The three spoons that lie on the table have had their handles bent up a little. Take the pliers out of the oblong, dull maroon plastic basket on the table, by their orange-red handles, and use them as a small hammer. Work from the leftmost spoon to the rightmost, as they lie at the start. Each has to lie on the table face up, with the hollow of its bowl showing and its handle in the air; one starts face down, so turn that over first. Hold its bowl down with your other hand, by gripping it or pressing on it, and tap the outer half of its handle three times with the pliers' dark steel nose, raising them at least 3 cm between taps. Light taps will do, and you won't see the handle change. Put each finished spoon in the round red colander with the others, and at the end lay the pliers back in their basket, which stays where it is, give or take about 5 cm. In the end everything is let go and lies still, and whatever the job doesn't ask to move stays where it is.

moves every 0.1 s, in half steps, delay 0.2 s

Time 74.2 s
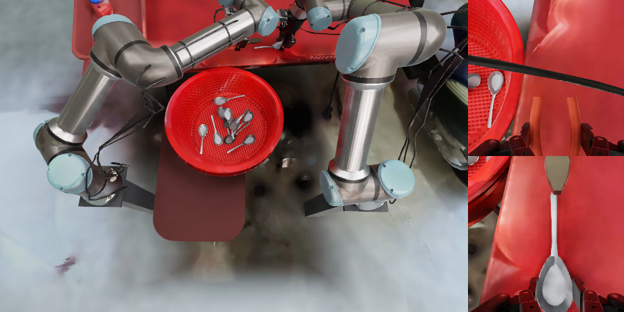C573 R545745459474597496482499598044 L495732450473596495482500598061

R503504499 L500496500
R503504499 L500496500
R503504499 L500496500
R503504499 L500494500
R503504499 L500494500
R503504499 L500494500
R503504499 L500496500
R503504499 L500496500
R503504499 L500496500
R503504499 L500496500
R503504499 L500496500
R503504499
R503504499
R503504499
R503504499
R503504499
R503504499
R503498499 L500498500
R503494499 L500494500
R502468496 L491480500501498498490
R502444496 L481466502501496498490
R496416485 L452442503501490498490
R492394476 L423424507501486498490
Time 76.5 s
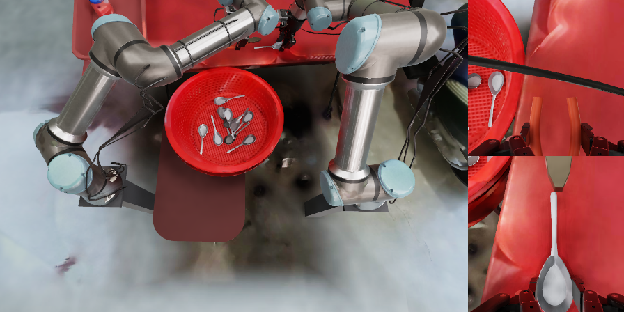C573 R545744458474597496482500598044 L495730450473596495482500598061

R481404442 L381408511501478498490
R470418414498498499490 L346400514501472498490
R456444370496494498490 L311412517501466498490
R445466338495490497490 L286424519501462498490
